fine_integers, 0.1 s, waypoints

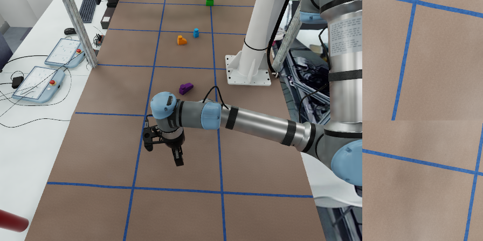R 445 -667 212, 8 -2 -100, 17 -99 4, 85. L 402 721 211, -13 -1 -99, 18 -98 -2, 80. Camera 384 1103 993, 2 -57 -82, -100 -4 1
44532,-66694,21197,30993,2622,1286,8517,40249,72115,21103,-31140,-2872,2110,7959

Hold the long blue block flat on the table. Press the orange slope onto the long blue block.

43113,-56835,19022,31060,3170,1040,7574,36077,62093,18667,-30604,-8450,4374,7388
